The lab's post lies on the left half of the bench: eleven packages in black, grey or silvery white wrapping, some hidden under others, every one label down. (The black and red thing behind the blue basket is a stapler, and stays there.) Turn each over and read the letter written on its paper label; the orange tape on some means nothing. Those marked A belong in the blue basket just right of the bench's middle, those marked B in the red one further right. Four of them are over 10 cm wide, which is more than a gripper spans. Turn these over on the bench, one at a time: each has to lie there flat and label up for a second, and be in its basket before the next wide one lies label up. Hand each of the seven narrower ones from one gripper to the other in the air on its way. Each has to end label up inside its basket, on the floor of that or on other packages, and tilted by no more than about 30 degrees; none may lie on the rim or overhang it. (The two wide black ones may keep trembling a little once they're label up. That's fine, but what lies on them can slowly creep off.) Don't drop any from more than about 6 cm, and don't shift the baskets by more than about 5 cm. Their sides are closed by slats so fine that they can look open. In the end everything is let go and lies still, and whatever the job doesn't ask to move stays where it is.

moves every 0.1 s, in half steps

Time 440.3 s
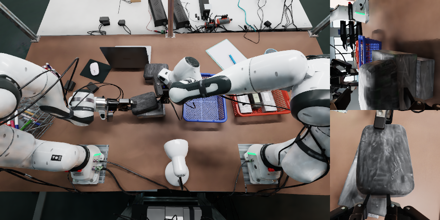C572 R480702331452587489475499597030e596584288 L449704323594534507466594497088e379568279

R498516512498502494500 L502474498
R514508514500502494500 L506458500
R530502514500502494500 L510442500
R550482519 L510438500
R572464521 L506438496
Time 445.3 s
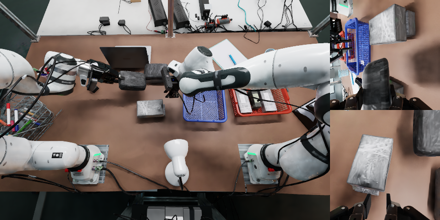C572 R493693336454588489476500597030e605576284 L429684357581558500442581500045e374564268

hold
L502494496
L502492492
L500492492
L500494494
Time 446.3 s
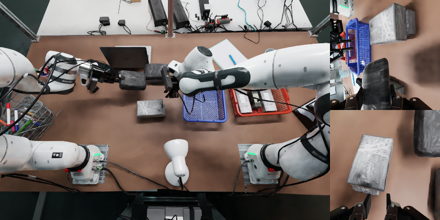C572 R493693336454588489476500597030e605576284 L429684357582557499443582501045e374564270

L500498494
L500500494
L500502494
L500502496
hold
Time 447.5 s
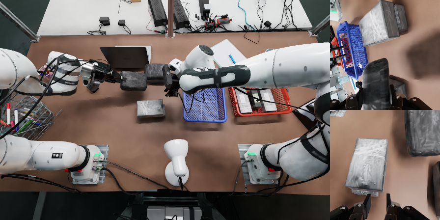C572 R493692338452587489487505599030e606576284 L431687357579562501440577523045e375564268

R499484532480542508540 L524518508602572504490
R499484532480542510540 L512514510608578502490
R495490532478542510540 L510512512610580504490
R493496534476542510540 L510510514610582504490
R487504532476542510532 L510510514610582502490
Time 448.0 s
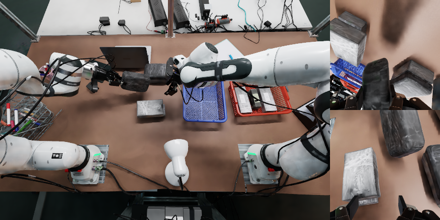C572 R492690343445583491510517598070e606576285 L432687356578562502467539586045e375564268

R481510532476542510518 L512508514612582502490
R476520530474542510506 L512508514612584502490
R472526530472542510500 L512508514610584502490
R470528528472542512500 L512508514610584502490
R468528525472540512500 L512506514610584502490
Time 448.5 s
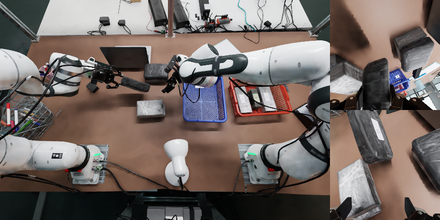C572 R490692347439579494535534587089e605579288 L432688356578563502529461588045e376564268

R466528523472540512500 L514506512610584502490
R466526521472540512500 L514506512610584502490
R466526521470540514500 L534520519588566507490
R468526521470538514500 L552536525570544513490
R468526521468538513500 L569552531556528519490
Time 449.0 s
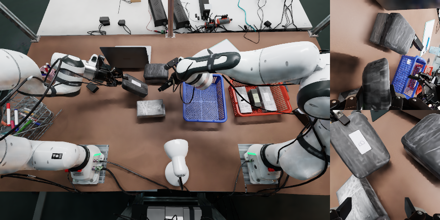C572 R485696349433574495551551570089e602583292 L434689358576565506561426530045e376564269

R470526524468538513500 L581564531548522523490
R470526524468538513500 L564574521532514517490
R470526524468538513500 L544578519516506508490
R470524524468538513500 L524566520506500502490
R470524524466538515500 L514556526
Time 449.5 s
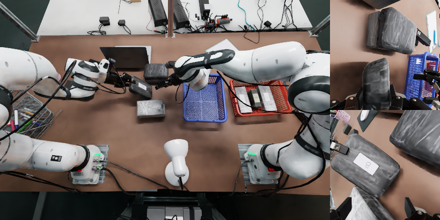C572 R481700351427568497560566546089e600588297 L441699358571570511569428512045e380566273

R470524524466536515500 L518546528502498500540
R470524524466536515500 L524540530502498498540
R470524526464536515500 L522532528502496498540
R470524526464536515500 L522526524500496500535
R472524526464534515500 L500544518500496504521
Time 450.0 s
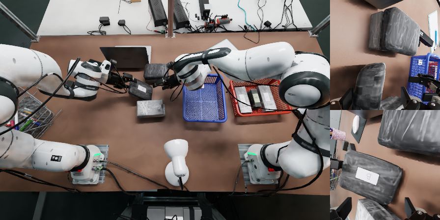C572 R477704353422562499561577518089e599594302 L441702359571569511569428511084e380567278

R472524526464534515500 L482562514500496508508
R472524526474526512500 L470578510498498512500
R474524526484516508500 L464588505498498512500
R464540521490510504500 L468588503496498512500
R452556517494508504500 L472586506496498512500
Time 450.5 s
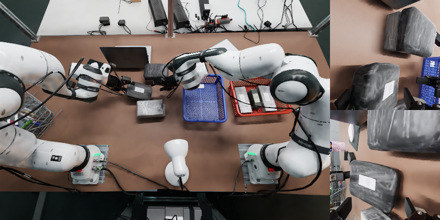C572 R472709356418558500558582502089e597601306 L435711359566574511573433512088e381569282

R450564511496506502500e469580532 L482576508498498512500
R450568509 L488568510498500512500
R458560511 L478544514500500508500
R464548513 L466524515
R472534516 L446500515500502504479
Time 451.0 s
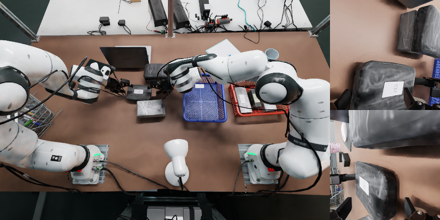C572 R466719355418557500557582498089e592610309 L430717358563577511576436513088e380571285

R480524516 L434484511500506502479
R486518514 L434472505498508500480
R490516512 L444468497498506498500
R490516510 L454484487496510500460
R492516510 L466502479494514500460
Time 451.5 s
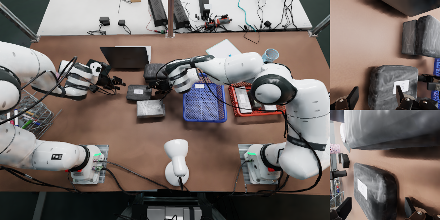C572 R463721356418557500557582497089e591613310 L419713361563577509577436507057e377569283

R492516510 L472514478494514500460
R492516510 L476520482494512500460
R494516510 L480522486496512500468
R494516510 L480524488496514500475
R496516510 L482526490496514500491
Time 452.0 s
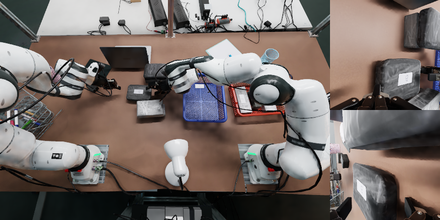C572 R463721356418557500557582497089e590615310 L415713359564577504577436503000e375569283

R496516510 L480528494496514500500
R496516510 L484530498498512500500
R496514508 L490528500498508500500
R496512508 L494528504498506500500
R498512508 L498526504498506500500
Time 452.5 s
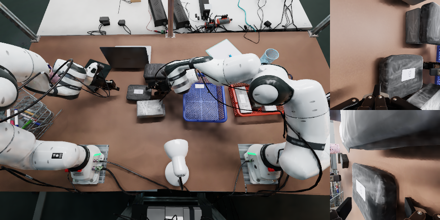C572 R462722356418557500557582497089e590615310 L412713357564577501577436500000e374569283

R498512510 L498524504
R498512510 L498524506
R498510508 L498524506
R498508504 L498522508
R500508500 L500516508
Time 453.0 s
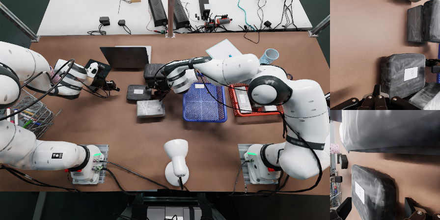C572 R462723357418557501557582499089e589616310 L412716357564577499577436499000e374570285

R500506498 L500510508
R502506498 L500502504
R504506498 L500496502
R504506498 L500492498
R504506498 L500492496
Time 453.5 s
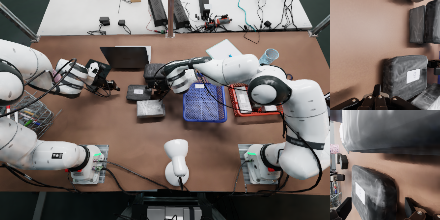C572 R461723357418557501557582499089e589617310 L412717358564577499577436499000e374572288

R504506498 L500494496
R504506498 L500494496
R504506498 L500494496
R504506498 L500494496
R504506498 L500494496
R504506498 L500494496
R504506498 L500494494
R504506498 L500496494
R504506498 L500500492
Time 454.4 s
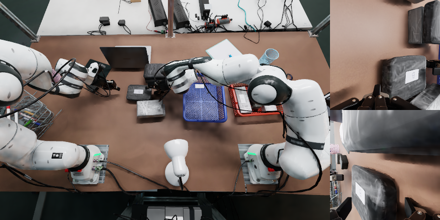C572 R461723357418557501557582499089e589617310 L412716358564577499577436498000e374571287

R504506498 L500500494
R504506498 L500502496
R504506498
R504506498
R504506498
R504506498
R504506498 L510516496
R504506498 L522532490
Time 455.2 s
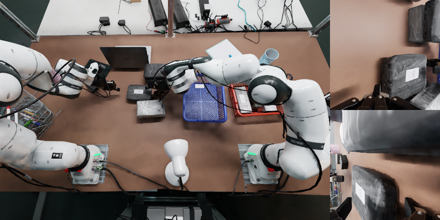C572 R461723357418557501557582499089e589617310 L412717357564577499577436499000e374571287

R504506498 L534544487
R504506498 L544556489
R504506498 L554556495
R504506498 L562554501
R504506498 L566542507
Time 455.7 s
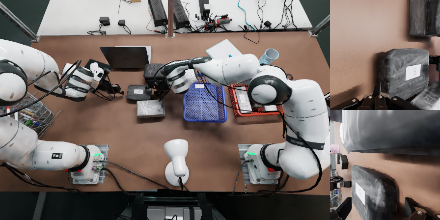C572 R461723357418557501557582499089e589617310 L419722353564577497577436499000e376573289

R504506498 L566532513
R504506498 L564524519
R504506498 L564520523
R504506498 L566520523
R504506498 L568520521
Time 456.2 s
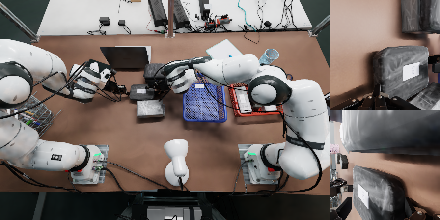C572 R461723357418557501557582499089e589617310 L428722352564577497577436497000e379573290

R504506498 L554522521500494500500
R504506498 L544522521498494498500
R502496498 L538520519498494496500
R502486498 L536520521498494496500
R500470498 L534518519498494498500
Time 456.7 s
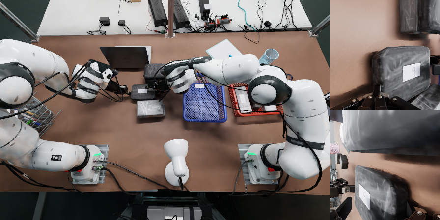C572 R462723358418557501557582500089e589617310 L431723352563577498577436497000e380574291

R498456498 L534518519498494498500
R494442496 L532518517
R490428494 L524516510
R486418490 L514512506
R486412488 L500506504
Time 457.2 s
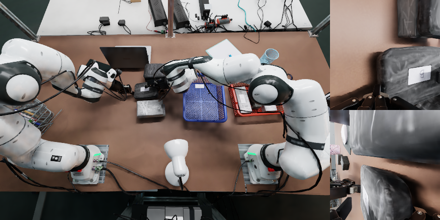C572 R461721359419558502558581501089e590616310 L436725355564576499576436499000e382576294

R490424486 L492500500
R494440482 L490494498
R498454480496500500460 L492490498
R502460480496498498460 L492490498
R502462480494498498460 L492490498
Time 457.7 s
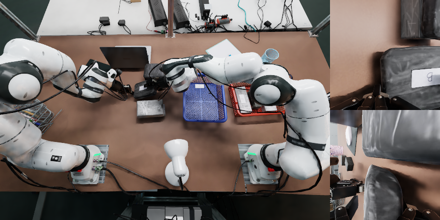C572 R460716359418557503557582500063e590614309 L435727355564577499577436500000e382577295

R502460480494498500460 L498488494
R502462484496498500460 L498488494
R504468488500498500460 L498488494
R502474496500500500460 L498490494
R500480500500500500460 L496492494
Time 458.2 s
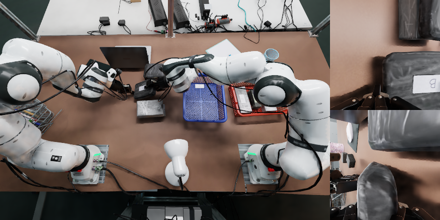C572 R460713357419558501558581499050e590610307 L435725356564577499577436499000e382576294

R500488506 L494498492
R500496508 L492502492
R500502508 L494504494
R500506508 L494504498
R500486506 L480498502
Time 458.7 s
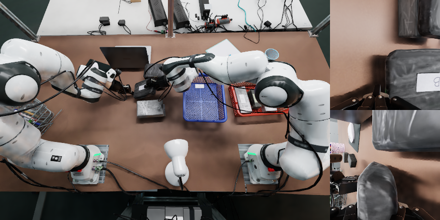C572 R460711357419558500558581499050e590608306 L435725354564577499577436500000e382575293

R498464506 L466492503
R504424504 L444468501
R510390502 L426444499
R528364498 L418408499
R544350493 L420380497
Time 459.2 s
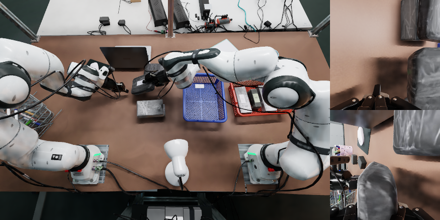C572 R460695359417556501556583498050e593600303 L425717356565576499576435501000e378572288

R554380489 L446404493
R556416489 L470438492
R552454489 L488476488
R542478493 L494502490
R532488497 L496512496498504504500
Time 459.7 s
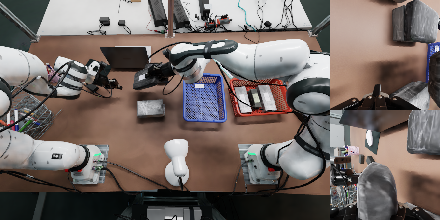C572 R467680357418557502557582498050e599588295 L420706355565576501576435500000e376567276

R524488498 L496512500498504504500
R520486498 L498510504
R518482498 L500508506
R518480498 L500506508
R518480498 L502506508
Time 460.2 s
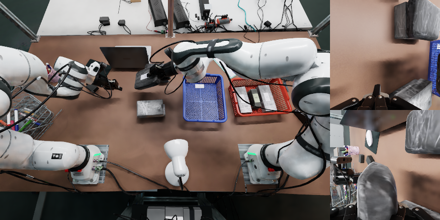C572 R470678357418557501557582498050e601585294 L419707354564577499577436500000e376567277

R514484500 L502504510
R512490500 L502504510
R508494500 L502502508
R506496500 L500502506
R506496500
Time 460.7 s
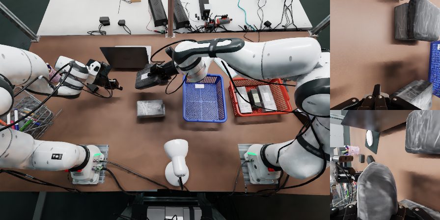C572 R471677357418558501558582498050e602584293 L420708355564577499577436500000e376567278

R506494500
R504494500
R502494500
R500496498
R498498496
